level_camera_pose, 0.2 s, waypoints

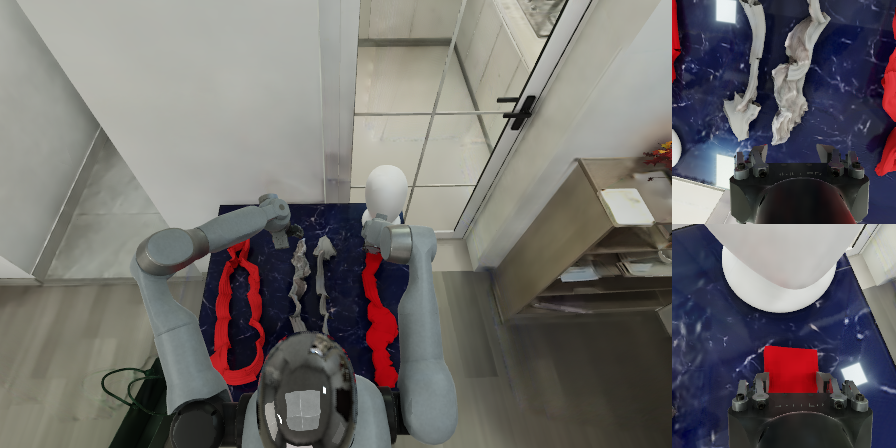R 159 1326 722, 9 96 25, 95 -1 -31, 56. L -162 1180 698, 9 96 27, -97 14 -20, 65. Camera 1344, 0 84 55, 100 0 0
R540831431509596525595499469056 L460795425509596527403514480065

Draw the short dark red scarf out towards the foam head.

R539831431509596525595499470015
